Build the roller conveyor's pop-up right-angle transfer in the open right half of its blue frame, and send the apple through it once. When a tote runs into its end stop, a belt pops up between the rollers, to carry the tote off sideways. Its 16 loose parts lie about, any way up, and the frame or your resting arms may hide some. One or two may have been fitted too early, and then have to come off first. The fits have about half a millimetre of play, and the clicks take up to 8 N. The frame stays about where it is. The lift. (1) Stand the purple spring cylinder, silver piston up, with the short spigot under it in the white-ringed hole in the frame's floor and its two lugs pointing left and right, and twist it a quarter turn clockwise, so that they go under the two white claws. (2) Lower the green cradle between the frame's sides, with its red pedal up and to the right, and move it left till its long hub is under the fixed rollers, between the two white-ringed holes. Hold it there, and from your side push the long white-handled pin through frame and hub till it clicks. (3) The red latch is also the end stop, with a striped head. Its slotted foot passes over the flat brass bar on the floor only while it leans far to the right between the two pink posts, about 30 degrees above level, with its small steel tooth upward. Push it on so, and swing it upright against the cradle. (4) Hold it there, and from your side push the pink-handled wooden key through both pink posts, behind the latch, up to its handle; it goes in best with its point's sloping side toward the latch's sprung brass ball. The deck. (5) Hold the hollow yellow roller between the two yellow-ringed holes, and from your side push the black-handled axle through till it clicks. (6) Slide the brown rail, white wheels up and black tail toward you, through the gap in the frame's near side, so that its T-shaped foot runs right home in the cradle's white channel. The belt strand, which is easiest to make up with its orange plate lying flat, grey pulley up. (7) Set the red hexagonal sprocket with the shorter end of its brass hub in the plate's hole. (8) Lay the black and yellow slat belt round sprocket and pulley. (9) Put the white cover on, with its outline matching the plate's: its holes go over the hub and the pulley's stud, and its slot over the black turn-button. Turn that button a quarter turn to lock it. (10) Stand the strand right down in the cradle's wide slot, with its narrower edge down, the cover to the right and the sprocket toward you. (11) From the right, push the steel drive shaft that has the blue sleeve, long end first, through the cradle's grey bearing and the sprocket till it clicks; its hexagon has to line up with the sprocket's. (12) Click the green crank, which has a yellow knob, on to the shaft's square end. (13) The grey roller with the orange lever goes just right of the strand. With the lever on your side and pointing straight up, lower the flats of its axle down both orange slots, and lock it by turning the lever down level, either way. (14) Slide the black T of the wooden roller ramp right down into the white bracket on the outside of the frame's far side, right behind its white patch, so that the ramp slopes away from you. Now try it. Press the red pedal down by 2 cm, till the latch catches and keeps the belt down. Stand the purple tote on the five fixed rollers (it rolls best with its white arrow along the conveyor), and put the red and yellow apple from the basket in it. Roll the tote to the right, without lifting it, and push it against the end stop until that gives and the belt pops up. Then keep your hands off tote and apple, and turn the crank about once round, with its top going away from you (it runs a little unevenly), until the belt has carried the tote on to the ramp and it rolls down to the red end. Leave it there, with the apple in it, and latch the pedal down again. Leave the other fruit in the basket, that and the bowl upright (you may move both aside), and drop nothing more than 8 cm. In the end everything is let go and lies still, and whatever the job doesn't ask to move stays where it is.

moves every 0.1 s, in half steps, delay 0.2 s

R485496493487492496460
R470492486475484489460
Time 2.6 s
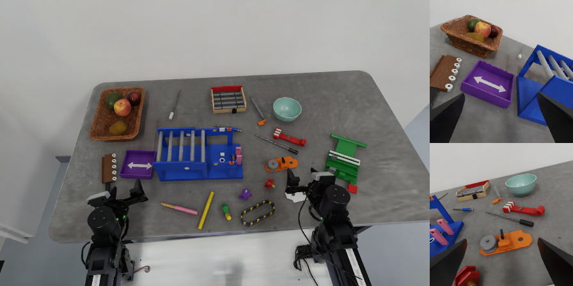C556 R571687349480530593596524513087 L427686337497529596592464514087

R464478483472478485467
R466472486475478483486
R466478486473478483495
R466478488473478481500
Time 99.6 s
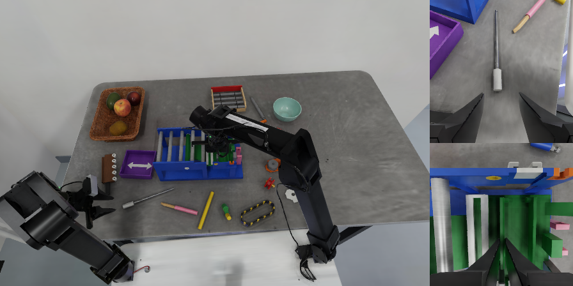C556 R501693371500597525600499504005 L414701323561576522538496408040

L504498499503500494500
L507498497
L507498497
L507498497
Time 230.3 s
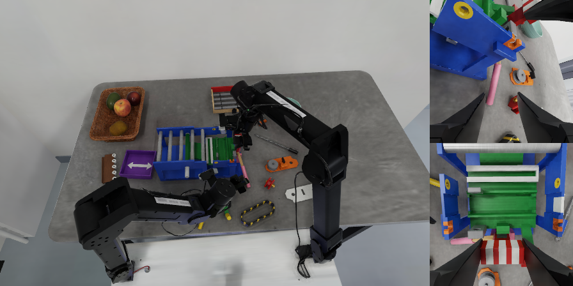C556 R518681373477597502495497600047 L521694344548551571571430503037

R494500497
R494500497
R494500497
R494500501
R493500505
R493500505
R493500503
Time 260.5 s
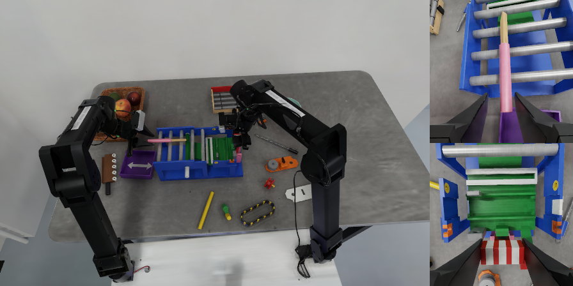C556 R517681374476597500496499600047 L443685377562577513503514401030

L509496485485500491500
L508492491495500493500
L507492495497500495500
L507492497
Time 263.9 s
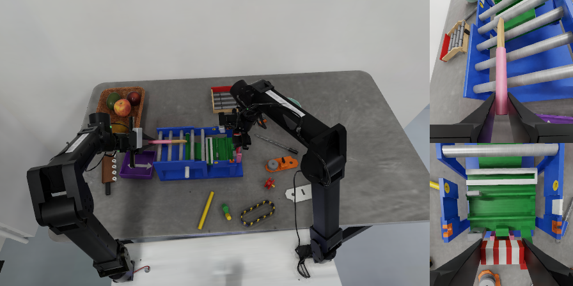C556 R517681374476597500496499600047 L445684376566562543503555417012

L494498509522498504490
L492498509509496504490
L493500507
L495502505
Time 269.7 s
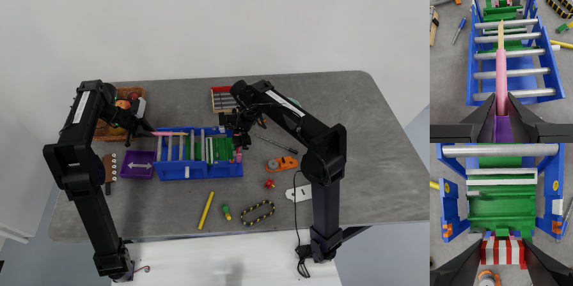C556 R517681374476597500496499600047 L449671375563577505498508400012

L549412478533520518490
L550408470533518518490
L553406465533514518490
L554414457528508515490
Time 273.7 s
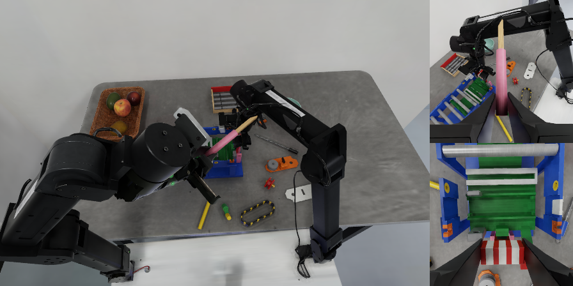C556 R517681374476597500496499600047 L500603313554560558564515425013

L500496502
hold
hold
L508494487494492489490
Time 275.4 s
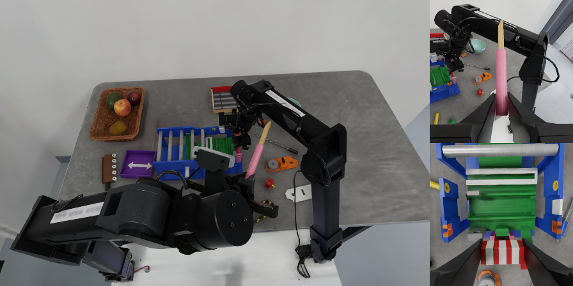C556 R517681374476597500496499600047 L521608303555550567583467456013

L529544517496486499490
L539560519497484504490
L526546513497490504490
L519544518499492506490
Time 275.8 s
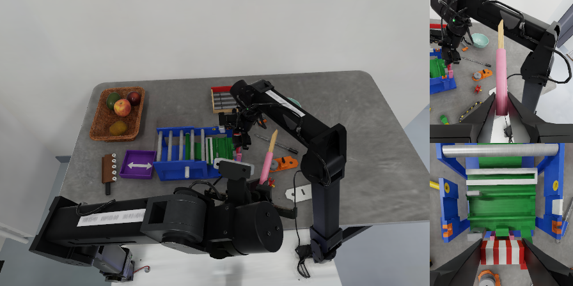C556 R517681374476597500496499600047 L528618304550552569587465464013

L520550524499490506490
L522556522499490508490
L520562524498492510490
L517564528496490509490
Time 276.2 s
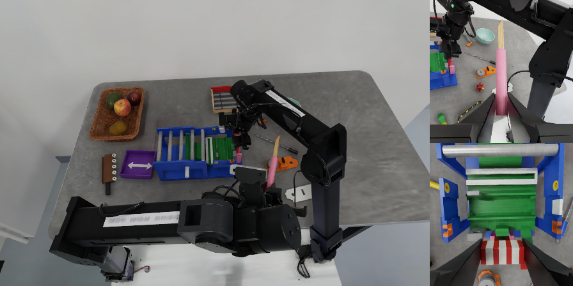C556 R517681374476597500496499600047 L533628307544555571590468470013

L519568528496490509490
L516572525496492511490
L511572526496492509490
L509574530494492511490
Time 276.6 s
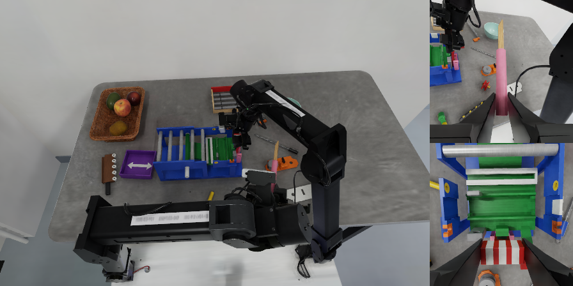C556 R517681374476597500496499600047 L537640312536558573593473476013

L507550519497494508490
L502552521497494508490
L500560524496494509490
L498576532494492513490
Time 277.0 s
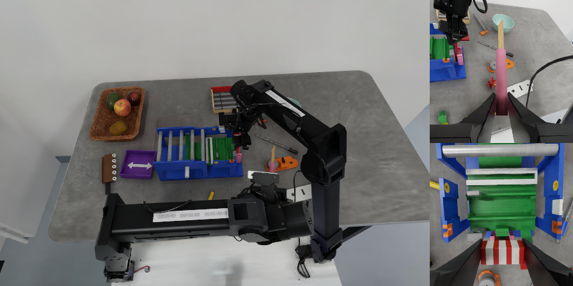C556 R517681374476597500496499600047 L538651317529561573596477482013

L498554520496494509490
L494552519496494509490
L492560523496494509490
L489570528494492511490
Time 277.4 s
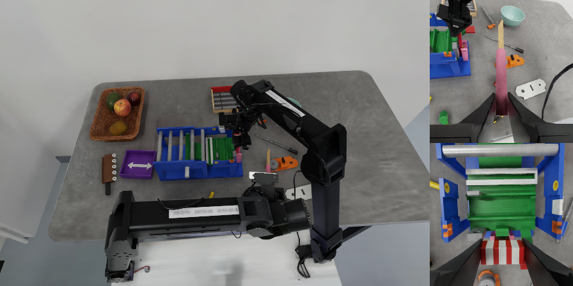C556 R517681374476597500496499600047 L538662322522564573597482487013

L487572528494492511490
L485572526494492511490
L481574527494492513490
L477574524492492513490
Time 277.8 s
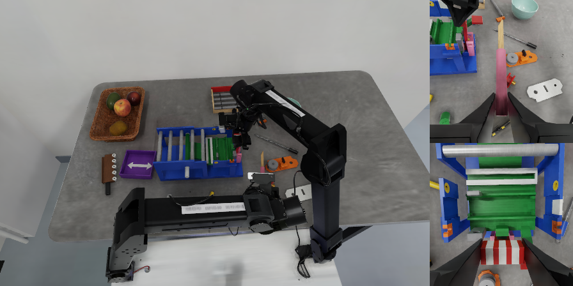C556 R517681374476597500496499600047 L536674327515567572599487492013

L473574526494492511490
L473572524494492511490
L474566520494492511490
L475556516494492509490
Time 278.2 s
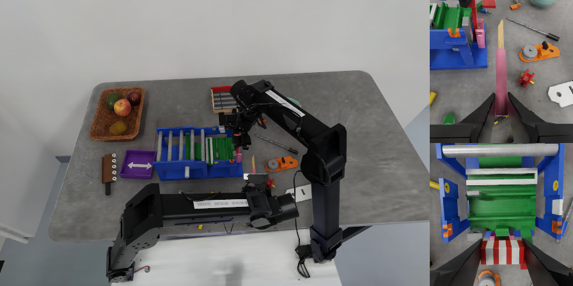C556 R517681374476597500496498600047 L531687332506571571600493498013

L476548512495494507490
L480540509495496507490
L484532507495496505490
L487522504497498506490
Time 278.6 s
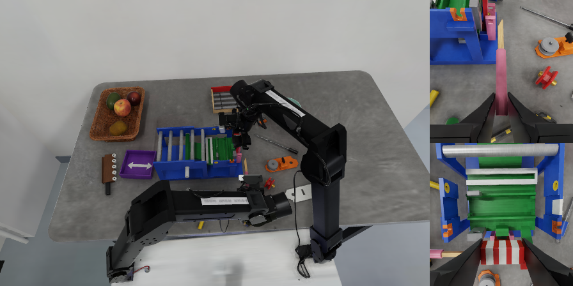C556 R517681374476597500496498600047 L527697335500572569600497503013

L488516508
L492512513
L491510515
L491510515497500506490
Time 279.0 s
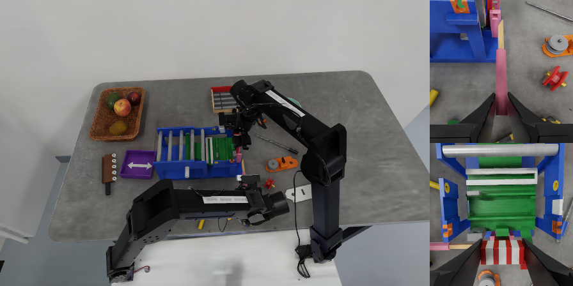C556 R517681374476597500496498600047 L526699336498573568600498505013

L492512513497502506490
L492510513497502506490
L495508507
L494506501
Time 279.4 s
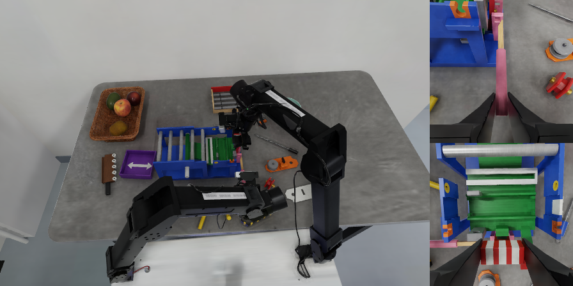C556 R517681374476597500496498600047 L525700339498573568600498506013

L496506497
L494506497
L494506497
L494506499
L494506499
L496504499
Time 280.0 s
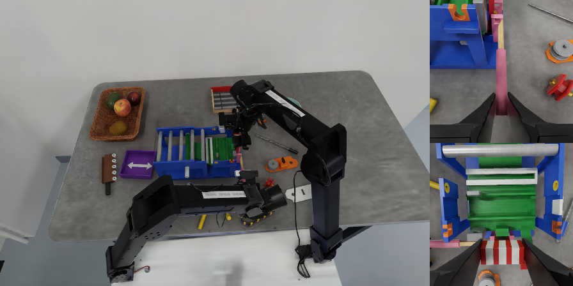C556 R517681374476597500496498600047 L525701340498573568600498505013

hold
hold
hold
hold
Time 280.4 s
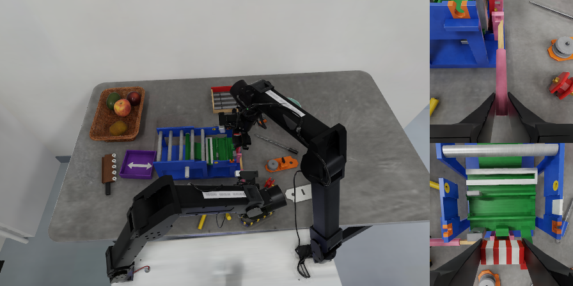C556 R517681374476597500496498600047 L525701340497574567600500505013

L494500497498498502490
L491498494
L494498497
L498496498
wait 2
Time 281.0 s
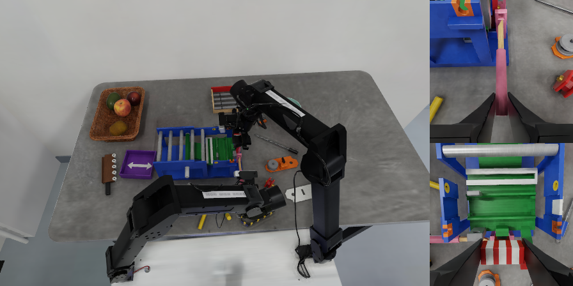C556 R517681374476597500496498600047 L523702339495575566600502505013

hold
hold
L502496500
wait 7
L502498500
hold
hold
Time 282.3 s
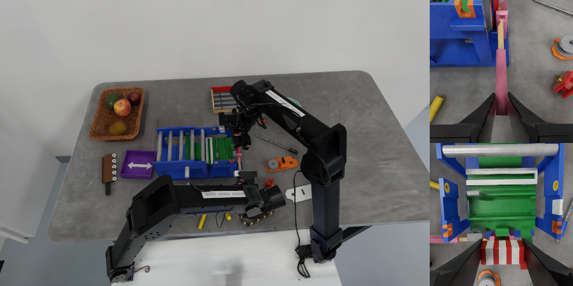C556 R517681374476597500496498600047 L523701339495575566600501505013

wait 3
L502500502
L501498506
L501500508
L498502512
L499502514
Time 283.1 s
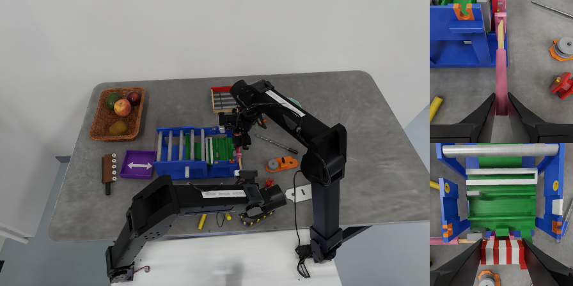C556 R517681374476597500496498600047 L524700340496575567600501506013

L501500514
L501500514
L500500510
L501502506
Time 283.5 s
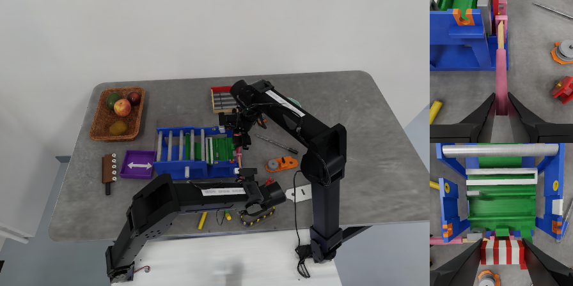C556 R517681374476597500496498600047 L523700341495575566600501506013

hold
hold
hold
hold
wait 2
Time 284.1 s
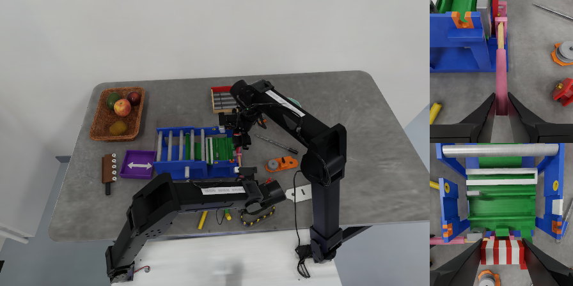C556 R517681374476597500496498600047 L524700342495575566600501506013

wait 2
L501500504
L502500511
L501500514
L501498514
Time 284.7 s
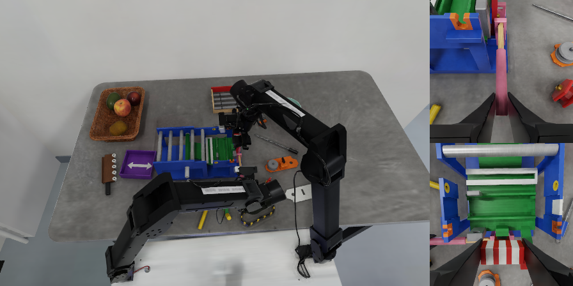C556 R517681374476597500496498600047 L524701343495574567600501506013

L502498511
L502498511
L502498513
L503498509
